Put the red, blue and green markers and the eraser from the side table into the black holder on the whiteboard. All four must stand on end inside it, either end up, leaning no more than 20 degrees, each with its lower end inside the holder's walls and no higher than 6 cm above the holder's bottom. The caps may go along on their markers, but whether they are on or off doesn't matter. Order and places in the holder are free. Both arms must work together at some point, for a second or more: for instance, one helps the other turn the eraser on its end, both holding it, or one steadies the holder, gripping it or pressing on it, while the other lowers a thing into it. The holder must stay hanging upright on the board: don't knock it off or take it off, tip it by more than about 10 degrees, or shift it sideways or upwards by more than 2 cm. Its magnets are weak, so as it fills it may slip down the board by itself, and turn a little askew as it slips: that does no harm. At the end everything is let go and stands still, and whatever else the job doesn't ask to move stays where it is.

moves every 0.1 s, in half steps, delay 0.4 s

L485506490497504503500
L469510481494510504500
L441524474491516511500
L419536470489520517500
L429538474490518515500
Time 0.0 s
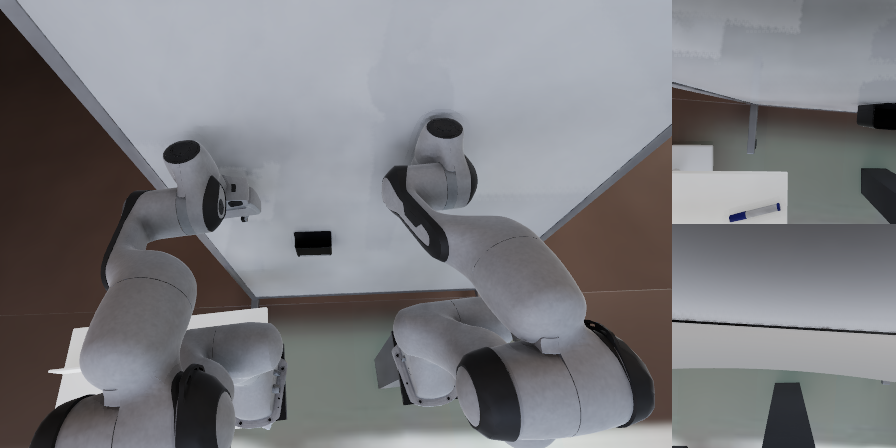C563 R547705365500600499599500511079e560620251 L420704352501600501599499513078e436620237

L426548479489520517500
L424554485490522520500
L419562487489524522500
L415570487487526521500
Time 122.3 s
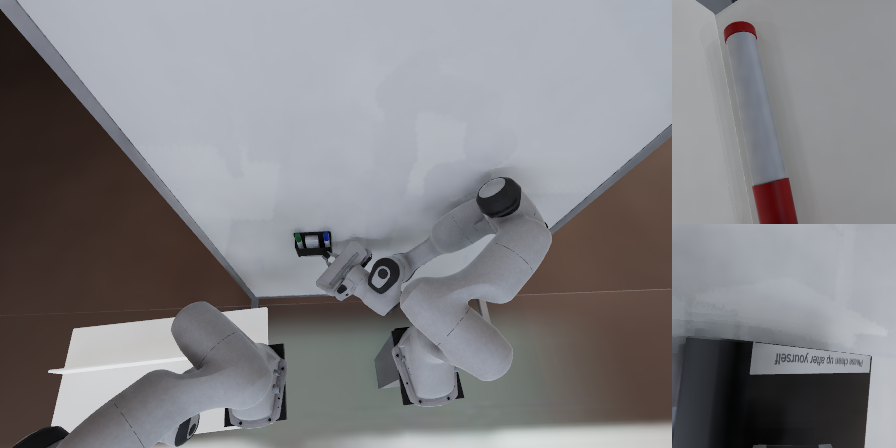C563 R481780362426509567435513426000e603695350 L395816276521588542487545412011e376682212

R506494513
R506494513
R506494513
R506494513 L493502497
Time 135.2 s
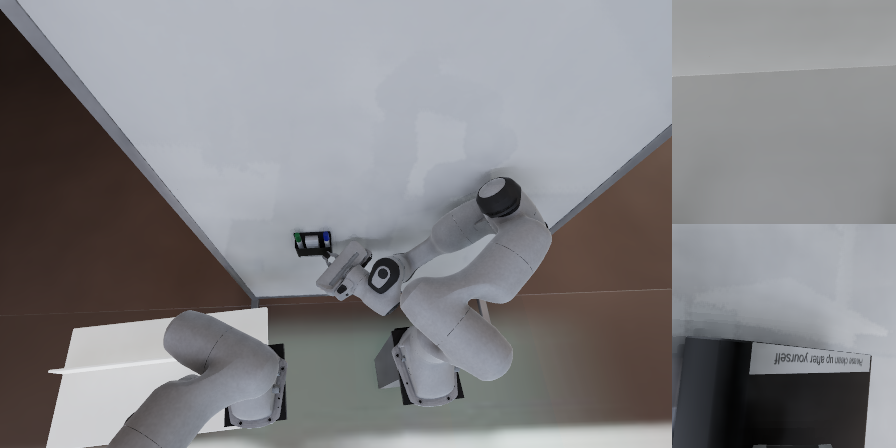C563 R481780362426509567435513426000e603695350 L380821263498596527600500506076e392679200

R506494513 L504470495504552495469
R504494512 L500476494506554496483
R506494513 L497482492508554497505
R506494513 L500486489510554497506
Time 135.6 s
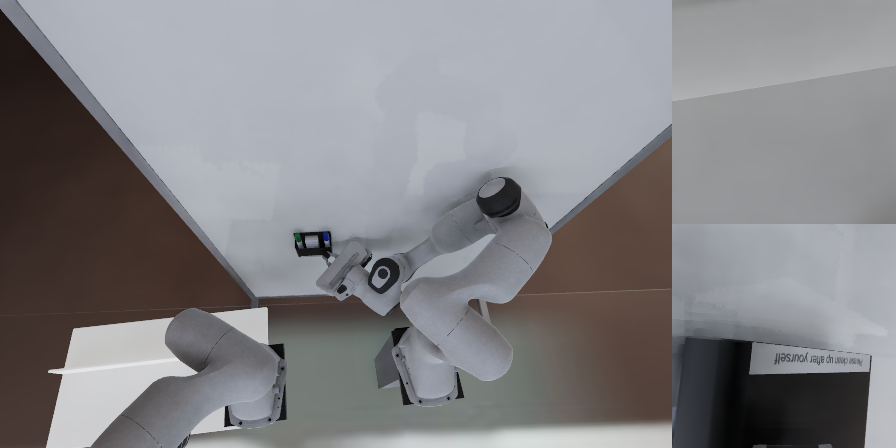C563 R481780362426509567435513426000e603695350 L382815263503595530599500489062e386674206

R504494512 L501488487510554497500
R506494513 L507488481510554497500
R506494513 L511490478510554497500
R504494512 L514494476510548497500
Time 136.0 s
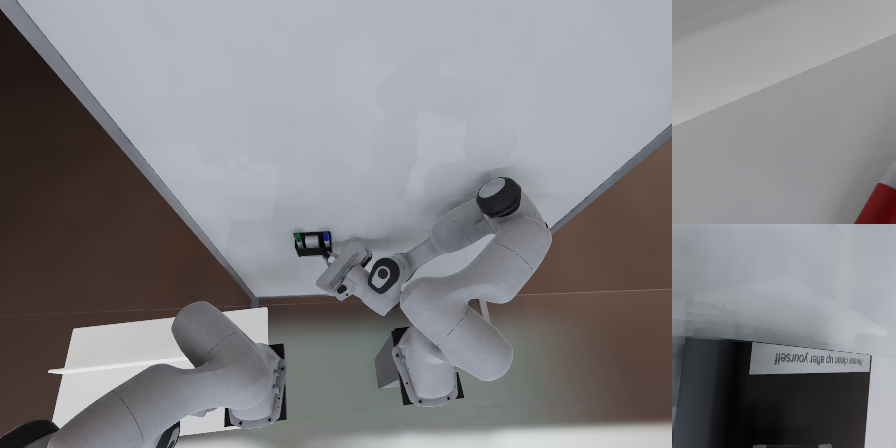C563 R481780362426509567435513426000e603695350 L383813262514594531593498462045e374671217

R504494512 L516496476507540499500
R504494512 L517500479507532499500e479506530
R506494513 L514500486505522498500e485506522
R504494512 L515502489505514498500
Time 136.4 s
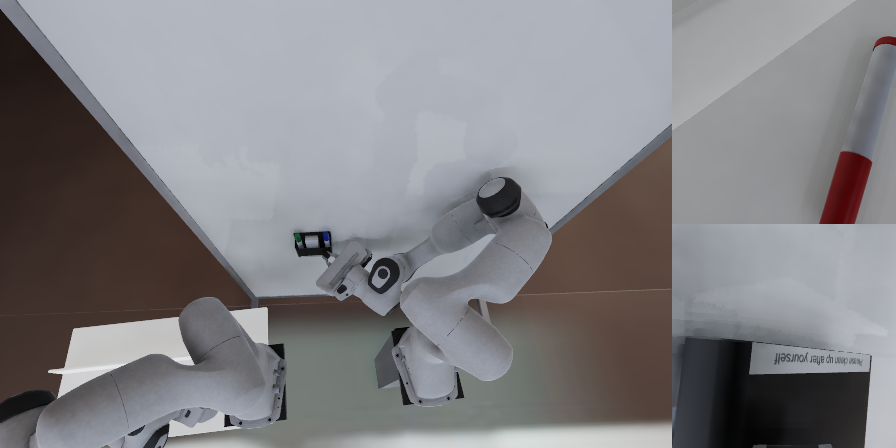C563 R481780362426509567435513426000e603695350 L385811258524592530579499439045e367671226

R506494513 L516502493506510496500
R506494513 L512504498506508496500
R504494512 L512506496506510496500
R506494513 L510506497505508498500
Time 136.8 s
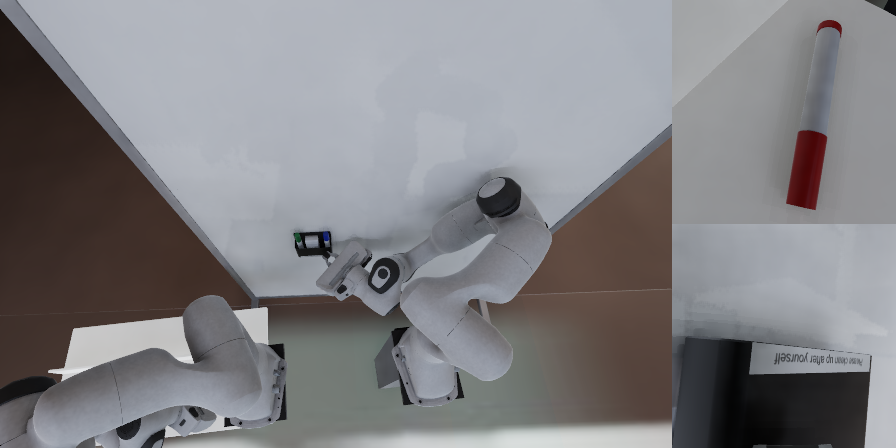C563 R481780362426509567435513426000e603695350 L387811254529592527570499428045e364671230

R504494512 L508506501505506498500
R504494512 L507506505505504498500e493512506
R506494513 L506504507505504498500
R506494513 L503504508
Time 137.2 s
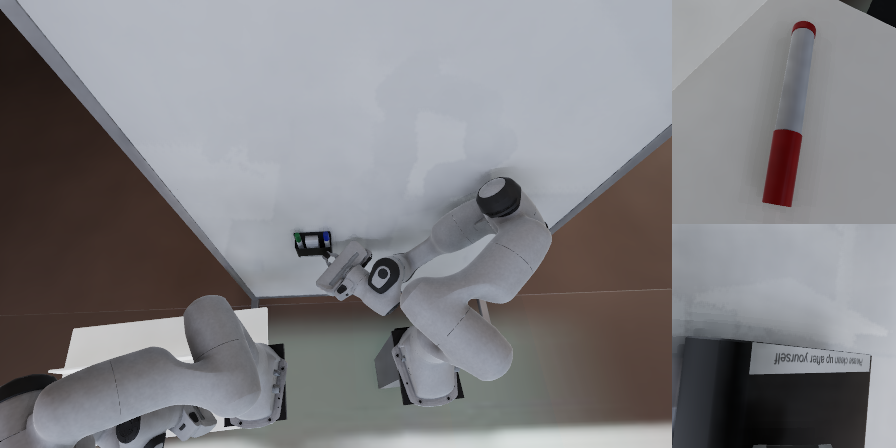C563 R481780362426509567435513426000e603695350 L388811252531592526567499426045e364671231

R506494513 L503504510
R504494512 L503504510
R504494512 L501504507
R506494513 L501502503
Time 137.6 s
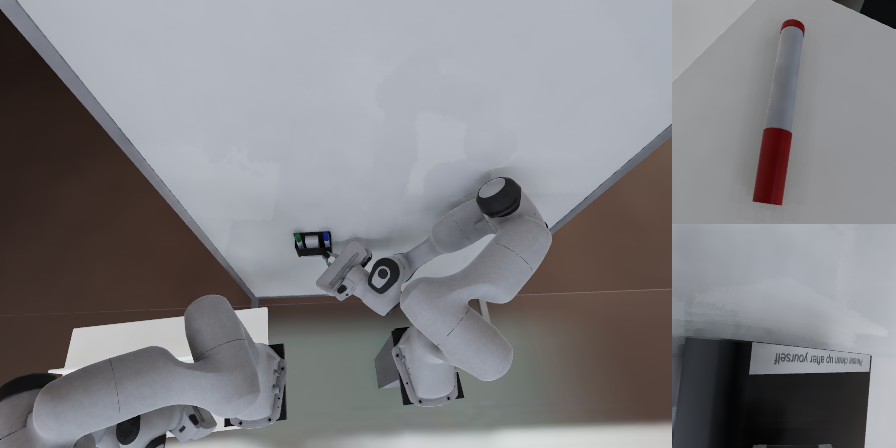C563 R481780362426509567435513426000e603695350 L389811252532591526565499424045e363672232

R506494513
R504494512
R504494512
R506494513
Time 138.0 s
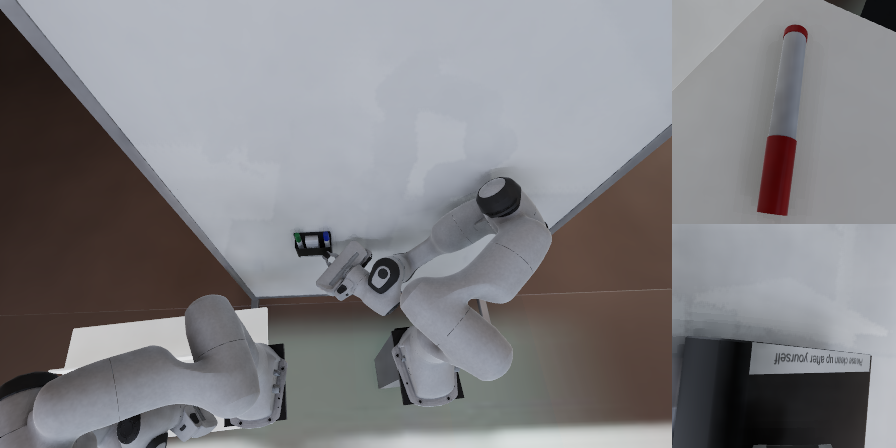C563 R481780362426509567435513426000e603695350 L389812253532591527565500424045e363673232

R504494512
R504494512
R504494512
R504494512 L505504509500506500500
R504494512 L512510518500514500500
R504494512 L520520525500518500500
R504494512 L525528529500520500500
R506494513 L525530529498518499500
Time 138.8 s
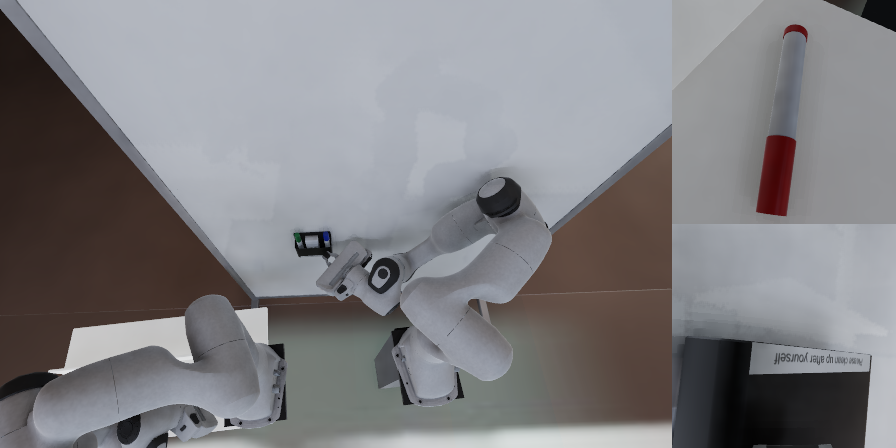C563 R481780362426509567435513426000e603695350 L389812253532591528565500424045e362673233

R506494513 L523530524499514502500
R504494512 L519526518499510502500
R504494512 L513524512499506502500
R504494512 L510522508
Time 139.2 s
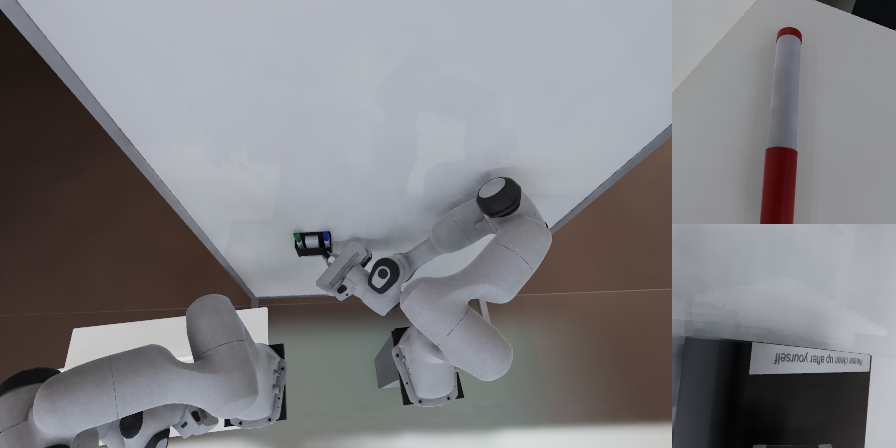C563 R481780362426509567435513426000e603695350 L391814256535590525559500419045e361675234

R504494512 L507518505
R504494512 L504518506
R504494512 L503520508
R504494512 L501520507
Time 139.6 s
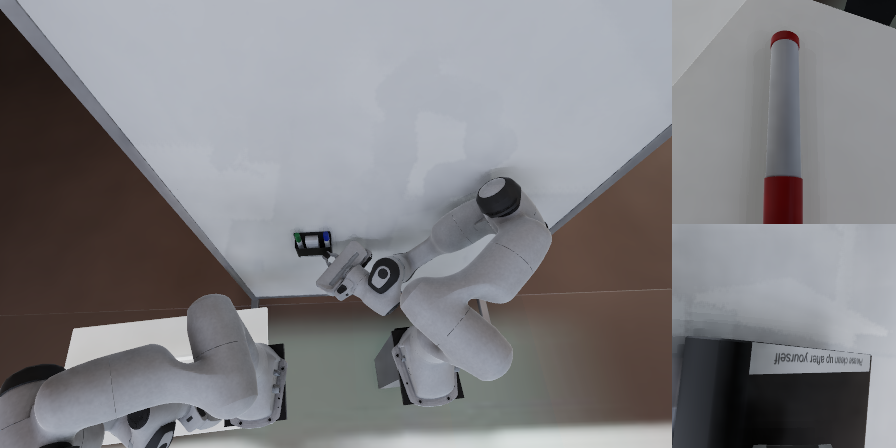C563 R481780362426509567435513426000e603695350 L394817258536590524556499417045e359678236

R506494513 L502518505
R506494513 L500514504
R506494513 L499512504
R504494512 L499510504
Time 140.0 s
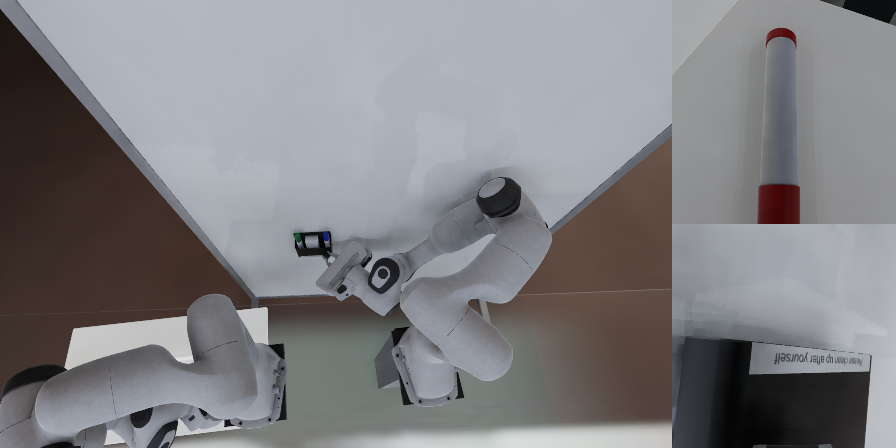C563 R481780362426509567435513426000e603695350 L394819258537590523556499417045e359680236

R504494512 L497508503
R504494512 L499508504
R504494512 L499506504
R504494512 L501504503
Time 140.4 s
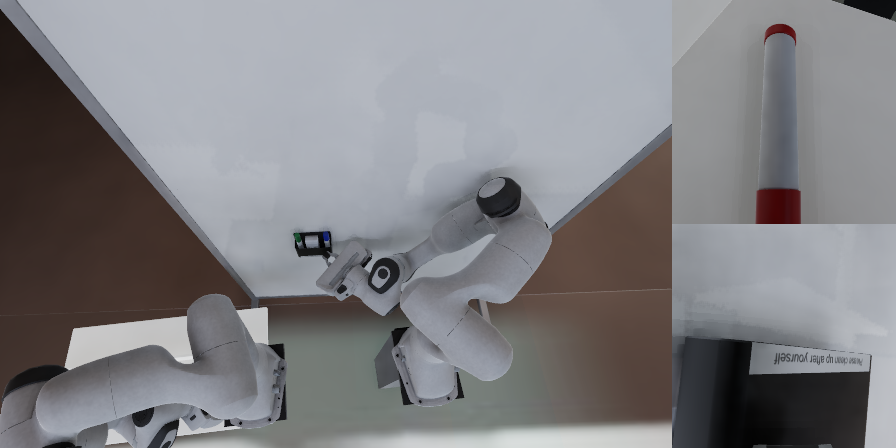C563 R481780362426509567435513426000e603695350 L395820258537590523555499417045e359681235

R504494512
R504494512
R506494513
R504494512
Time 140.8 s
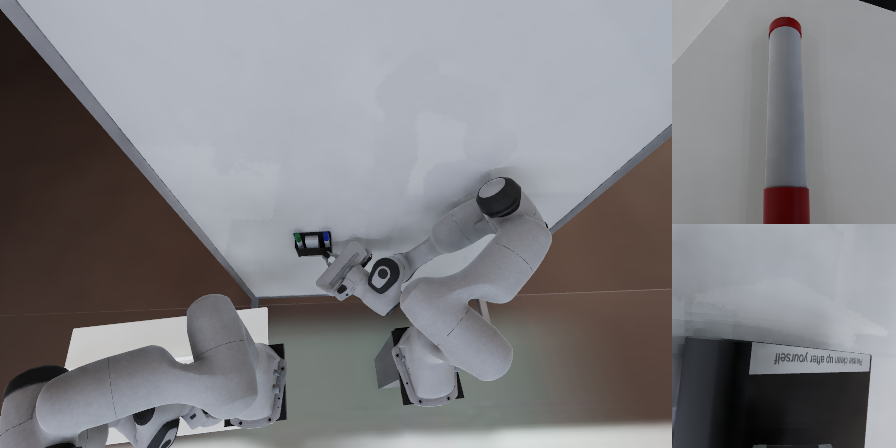C563 R481780362426509567435513426000e603695350 L394821259536591523555500416045e359681235

R506494513
R504494512
R504494512
R504494512
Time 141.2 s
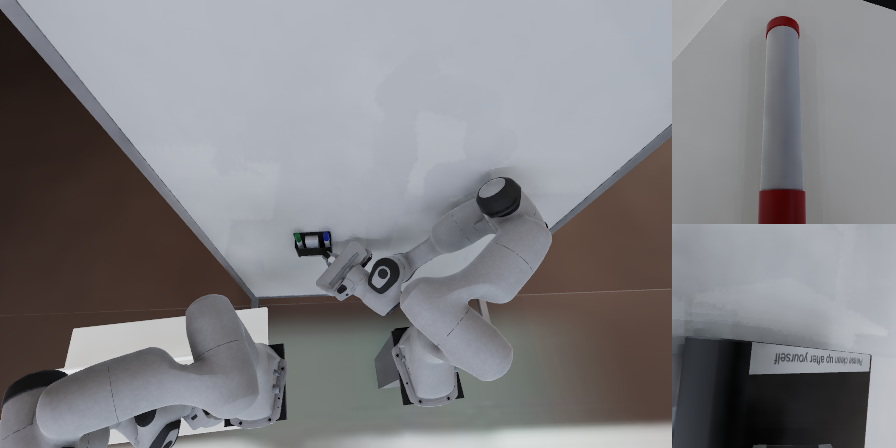C563 R481780362426509567435513426000e603695350 L395821259535591524555500417045e360681233

R506494513
R504494512
R504494512 L499500497498502499460
R506494513 L499500497498502499460
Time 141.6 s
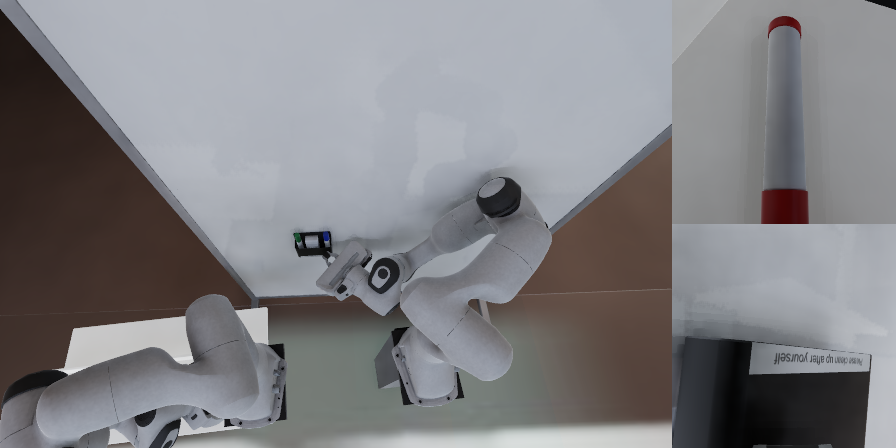C563 R481780362426509567435513426000e603695350 L394821259535590524555501417045e360681233

R506494513 L501500498498502499471
R504494512 L500498500498500499482
R506494513 L500498500498500499482
R506494513 L501498498498500499482
R506494513 L501486498
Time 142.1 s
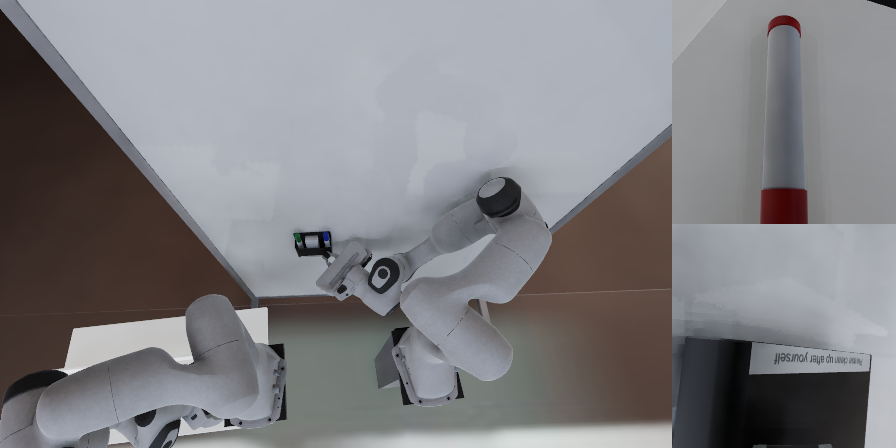C563 R481780362426509567435513426000e603695350 L394821259535591524555501416018e360681233

R504494512 L501472498
R504494512 L494448500504508501490
R506494513 L487422501507516503490
R504494512 L484394524513526510490
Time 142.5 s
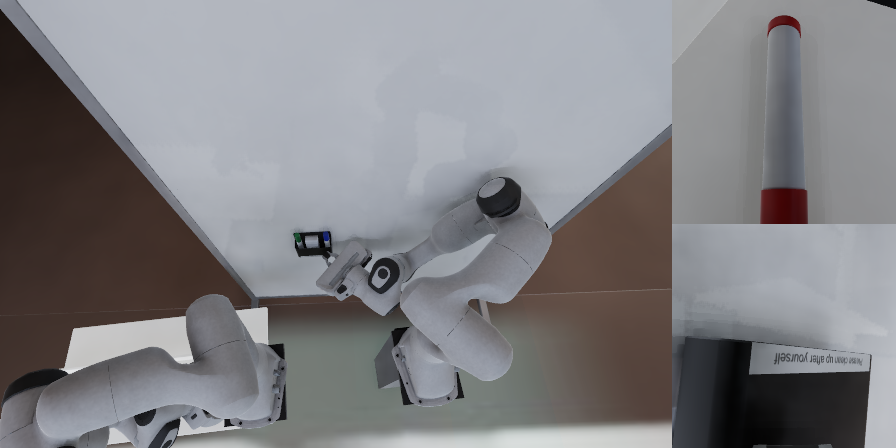C563 R481780362426509567435513426000e603695350 L394821259535591523555500416018e360681234

R504494512 L485376543516534515490
R504494512 L494370575520540521490e536360538
R504494512 L504370598522544526490
R504494512 L515386603520540525490
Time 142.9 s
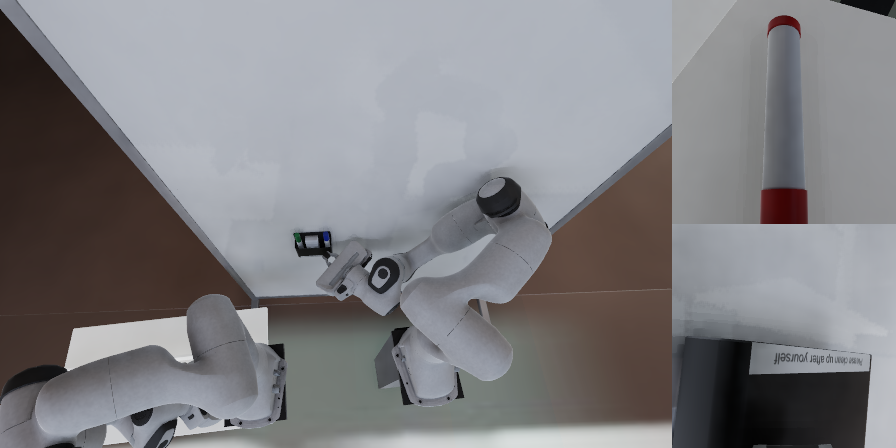C563 R481780362426509567435513426000e603695350 L393816260536590524550503413018e360676237

R504494512 L521404597516534526490
R506494513 L522418591514528525490
R506494513 L518440561510518519490
R504494512 L518446557510518519490
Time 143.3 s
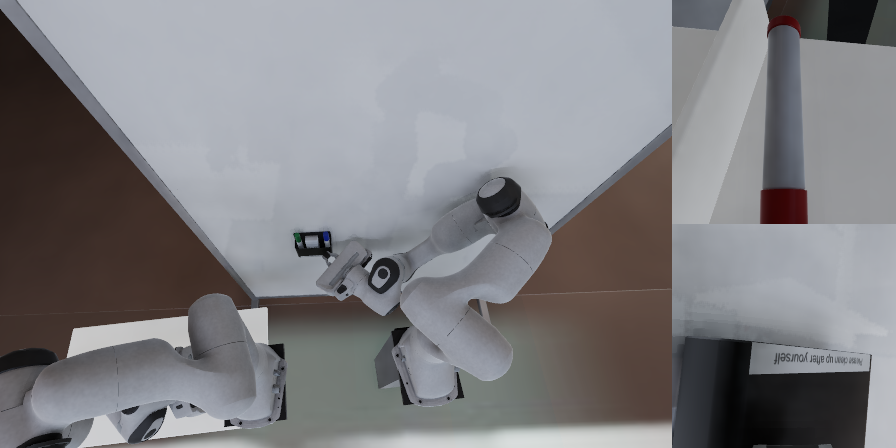C563 R481780362426509567435513426000e603695350 L391801272533590527530517406018e362663242

R504494512 L520448558511518520490
R506494513 L523446572513522520490
R506494513 L521452554510516517490
R504494512 L523454555508518518490e540460475
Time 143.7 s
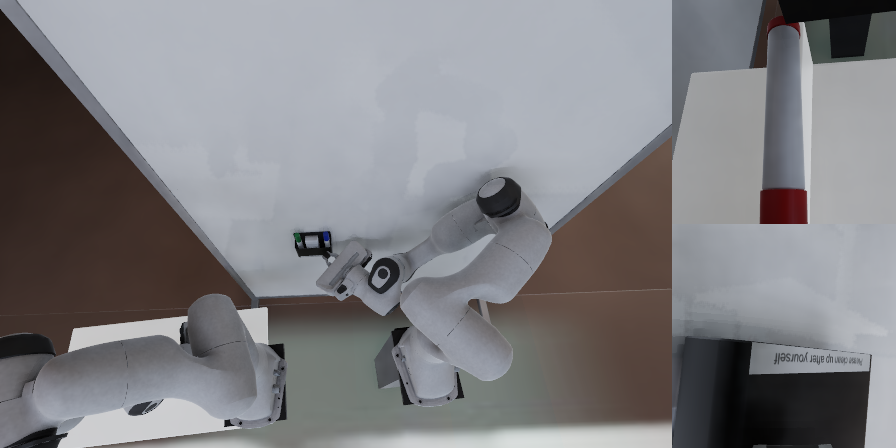C563 R481780362426509567435513426000e603695350 L394793285529592527515524404018e366654245

R504494512 L526456558510522519490
R504492512 L528454569511524522490
R504494512 L525460551507518516490
R506494513 L528462554507518516490
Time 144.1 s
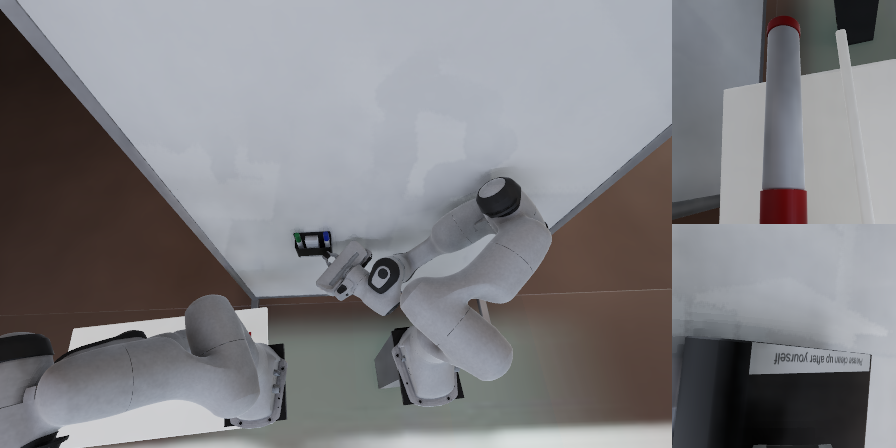C563 R481780362426509567435513426000e603695350 L396788295525592530504530405018e368651244

R504494512 L531466558506520517490
R506494513 L534464570509524521490
R504494512 L530470553507518516490
R504492512 L536474555507520514490
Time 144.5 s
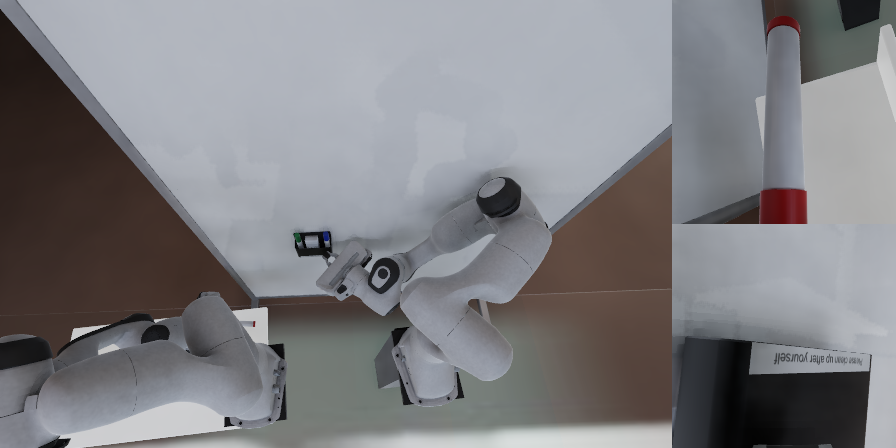C563 R481780362426509567435513426000e603695350 L399784306521592533491536407018e370649243

R504494512 L538480561507520514490
R504494512 L546482572509524516490
R504494512 L540486557506518511490
R506494513 L547488560508522512490
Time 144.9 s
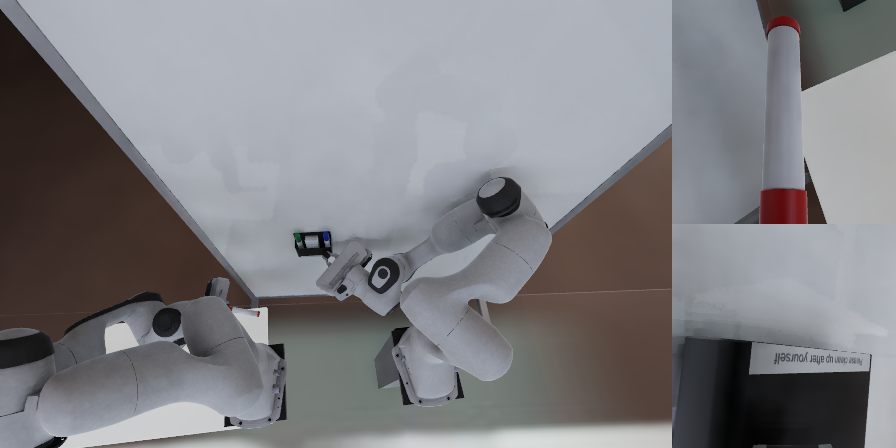C563 R481780362426509567435513426000e603695350 L403781316516592535477538410018e369648246

R504492512 L552490564507524514490
R504492512 L556490570509526514490
R504494512 L565490575509530516490
R504494512 L569490575510532519490
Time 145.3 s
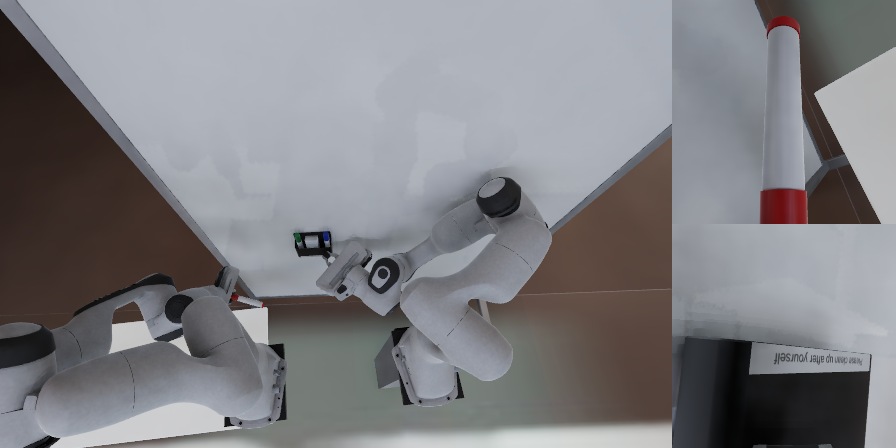C563 R481780362426509567435513426000e603695350 L407778326513592537465539415018e367650249

R504494512 L564492567509530516490
R504494512 L568490562510530519490
R504492512 L569490560510532519490
R504494512 L559490552510528517490
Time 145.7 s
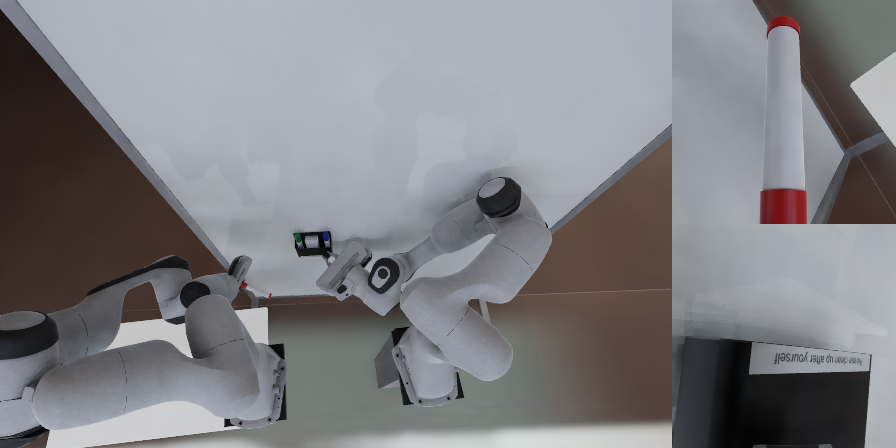C563 R481780362426509567435513426000e603695350 L415777337510591541450540423018e363653256

R504492512 L565486548511530520490
R504492512 L569484547513532520490
R504494512 L562484540511528520490
R504494512 L569478532511530520490e512490572
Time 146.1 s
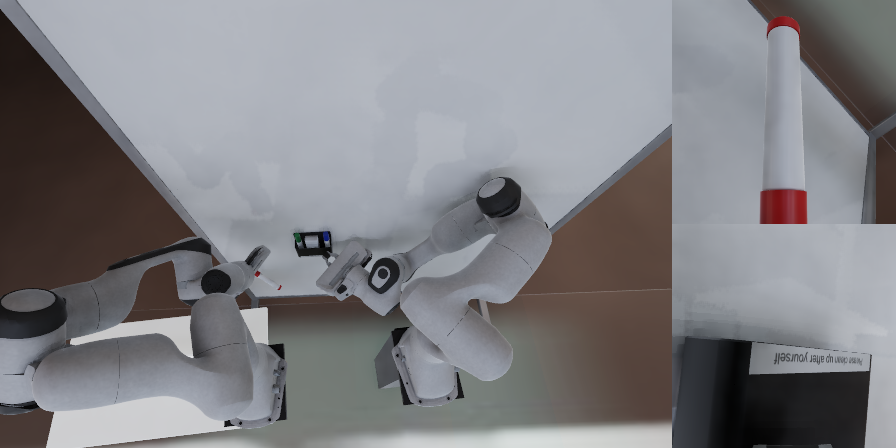C563 R481780362426509567435513426000e603695350 L425776346508589544435538434018e360656268

R504494512 L573472527513530522490e522480574
R506492513 L565472520513528522490
R504492512 L578458516515530528490
R504492512 L589446510516532530490
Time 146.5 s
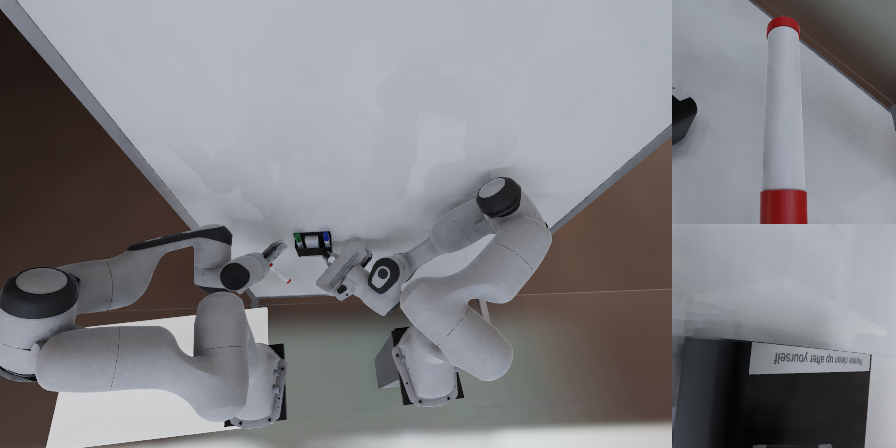C563 R481780362426509567435513426000e603695350 L435773353506587549424536446018e360657279

R504494512 L599432501518532535490e578422570
R504492512 L602424493520534541490e596404567
R504492512 L595420489521534545490
R504492512 L586420485523532550490
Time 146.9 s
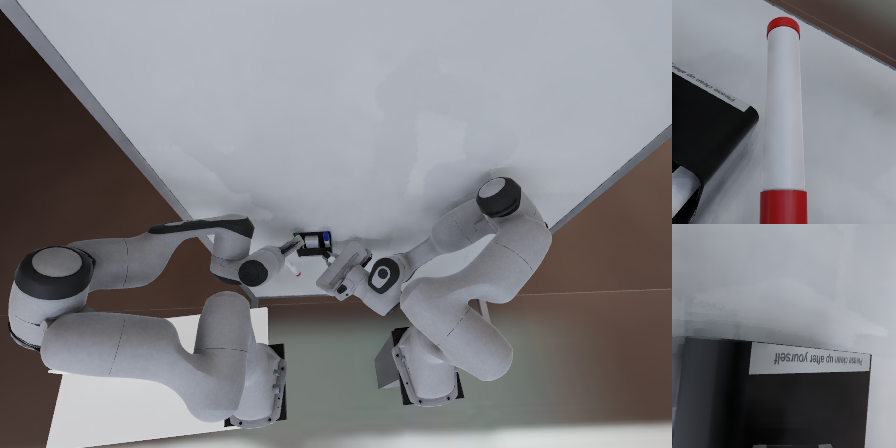C563 R481780362426509567435513426000e603695350 L448767360506582557414533462018e364655290

R506494513 L567428484521528549490
R504494512 L554436485519524549490e614396505
R504492512 L534454486514520545490e598412492
R504492512 L518466488511516541490
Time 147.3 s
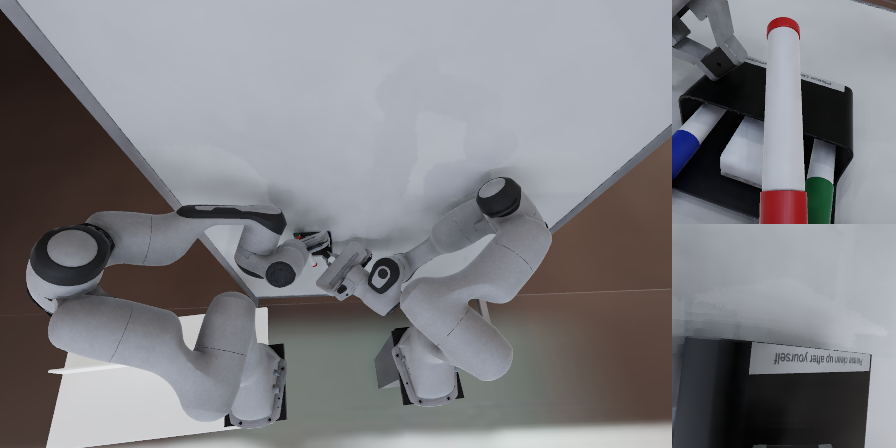C563 R481780362426509567435513426000e603695350 L468753362506574567405525480018e373647300

R504494512 L497488492506510533490
R506494513 L483502493500504526490
R504492512 L474512494496500522490
R504492512 L473514493494500519490
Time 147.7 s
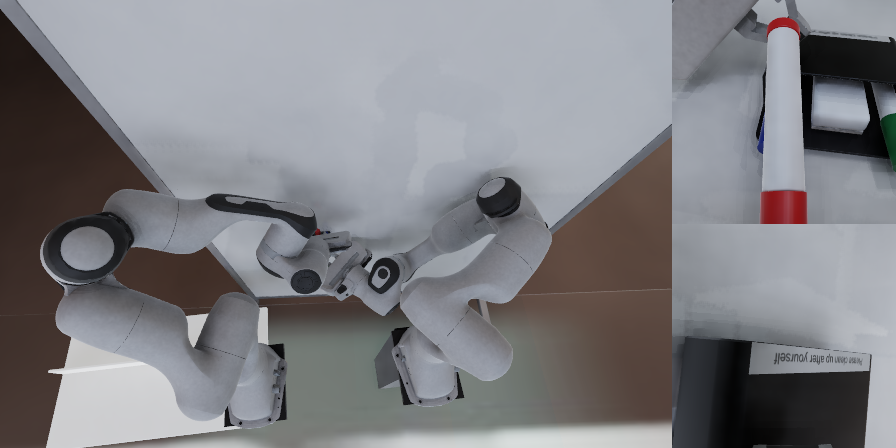C563 R481780362426509567435513425000e603695350 L480741362504566575401513493018e385637303

R504492512 L474514494495500517490
R504494512 L474514494495500517490
R504494512 L478512496496500516490
R504492512 L483510495497500512490
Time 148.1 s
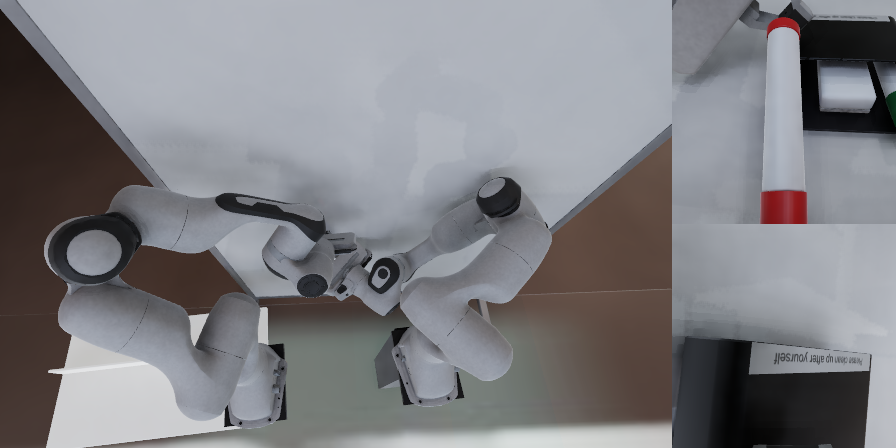C563 R481780362426509567435513426000e603695350 L481740361502564577401509495018e389634303

R504492512 L489506496500500506490
R504492512 L493502497
R504492512 L497500497
R504492512 L500500496
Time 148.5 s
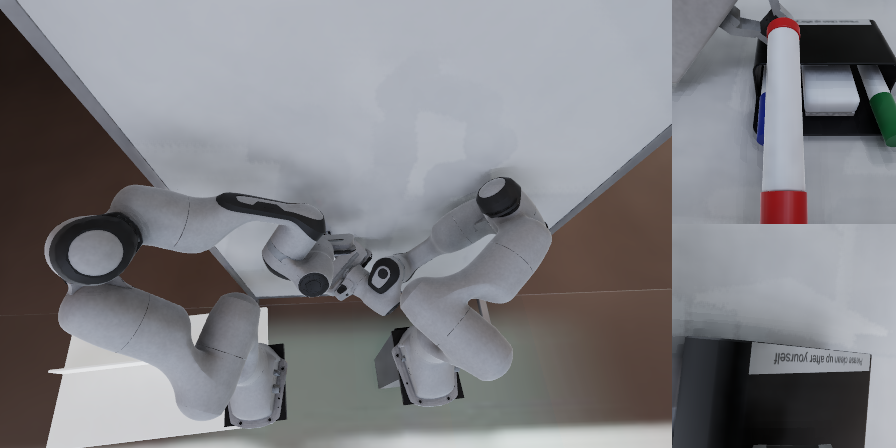C563 R481780362426509567435513425000e603695350 L478741361498566575400503495018e390633302

R506492513 L500500496
R504492512 L500500496
R504492512
R504492512
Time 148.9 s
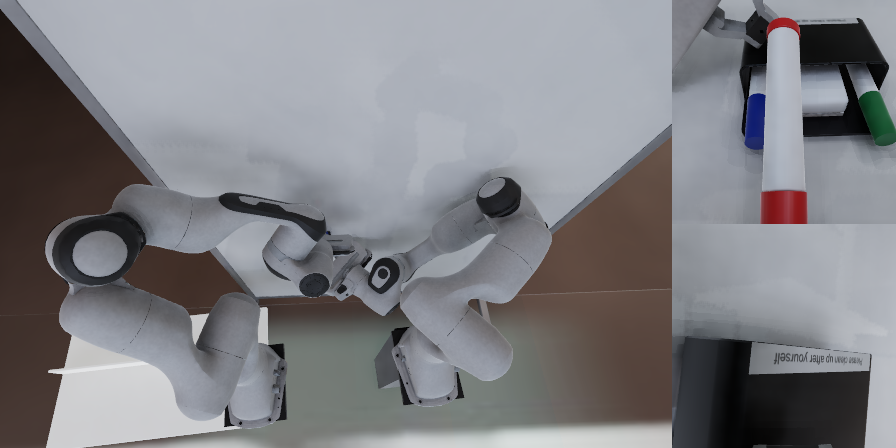C563 R481780362426509567435513425000e603695350 L478741361497565576400500496018e391632302

R504492512
R504492512
R506492513
R504492512 L503500497505500498490
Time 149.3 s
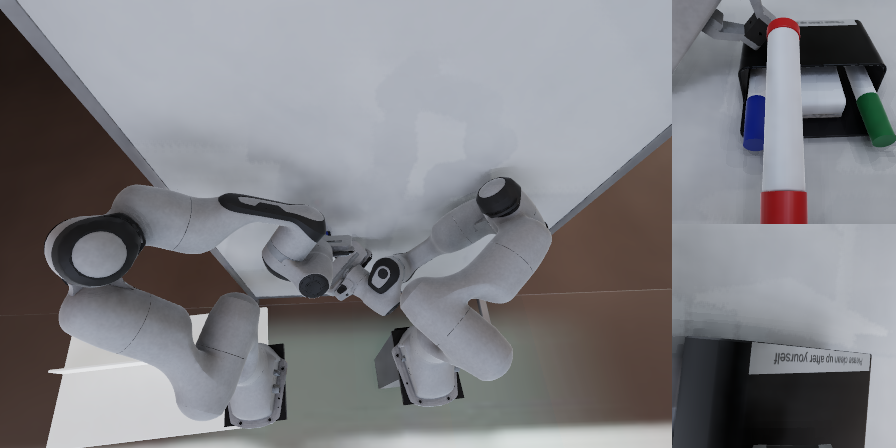C563 R481780362426509567435513425000e603695350 L477741361497565576400500495018e391632301

R504492512 L503498497512500498490
R504492512 L502498494519500497490
R504492512 L504498495524500499490
R504492512 L504498495529500499490e549474507
R504492512 L509498495530502501490e564468506
R504492512 L510498497532502502490
R504492512 L509498499533504503490
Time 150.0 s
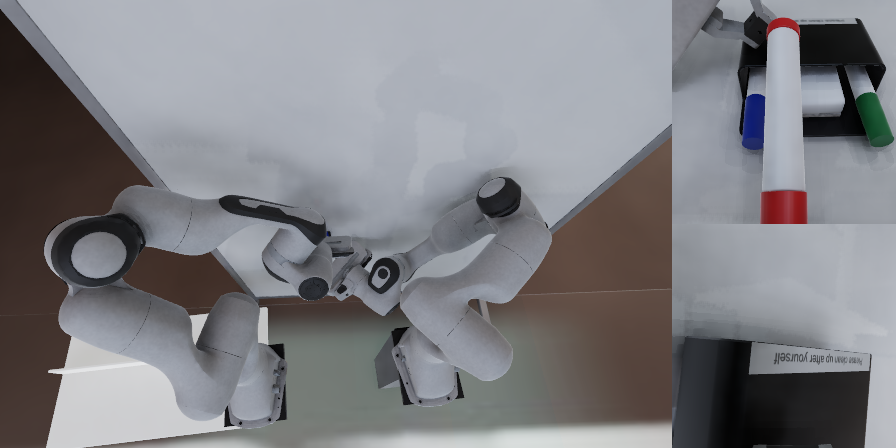C563 R481780362426509567435513425000e603695350 L477741360497562578400502494018e392631302

R504492512 L510496502533504503490
R504492512 L509498504533504503490
R504492512 L507498505532504502490e610458501
R504492512 L506500507532504502490e619458498
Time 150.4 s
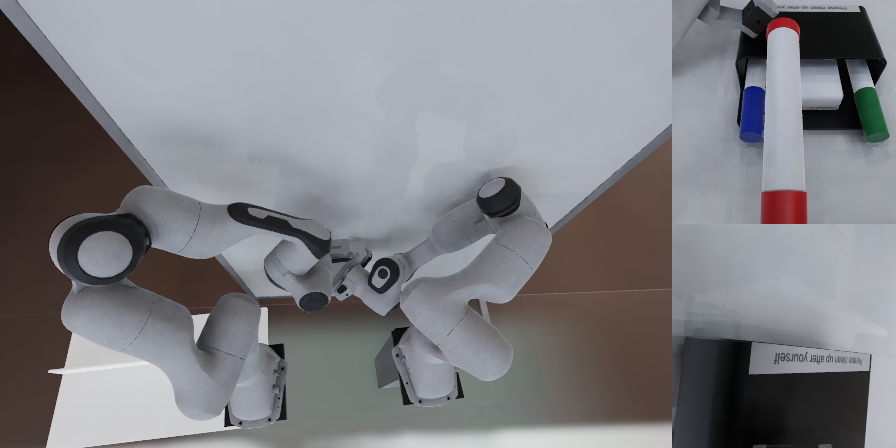C563 R481780362426509567435513425000e603695350 L477741359496553585400503493018e396629303

R504492512 L506498513533504503490
R504492512 L506496517535506503490
R504492512 L507496531532506502490
R504492512 L508494544527508502490
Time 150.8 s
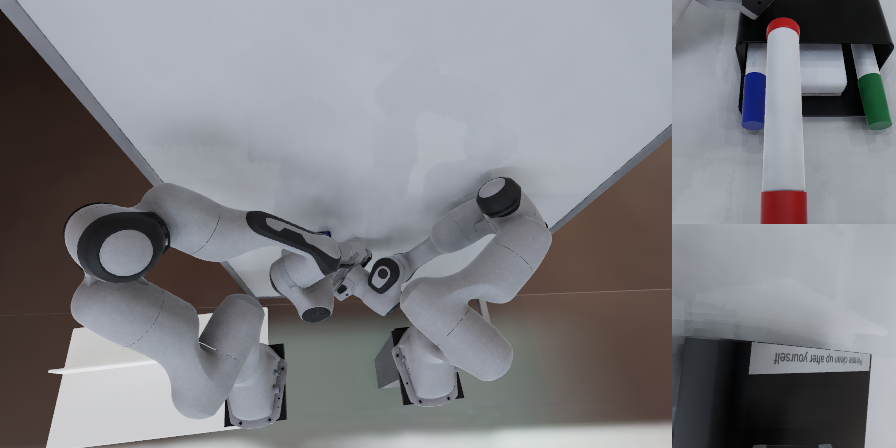C563 R481780362426509567435513425000e603695350 L477741358495543590400503493018e406626304

R506492513 L509492553522506500490e583484492
R504492512 L511490558515506500490e561488492
R504492512 L512492550512506498490
R504492512 L514498540509508499490
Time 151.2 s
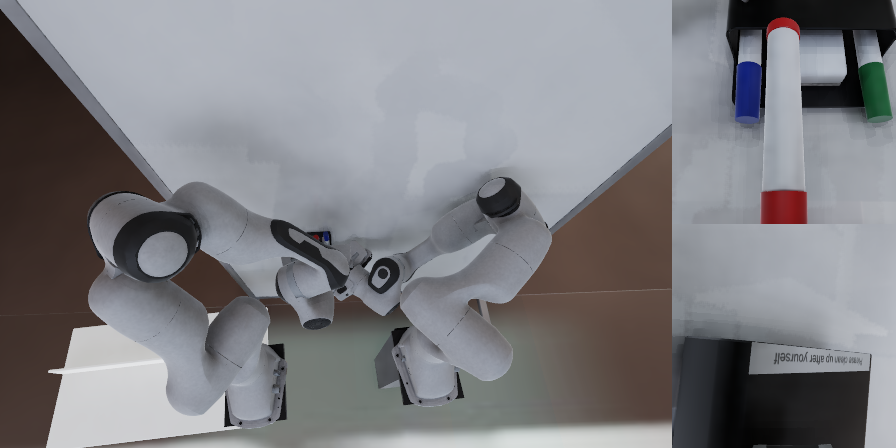C563 R481780362426509567435513425000e603695350 L476742359495532595400503493018e417623305

R504492512 L514506529507510499490
R504492512 L514512525507508499490
R506492513 L513520522507508499490
R504492512 L517526517507508499490e517528550
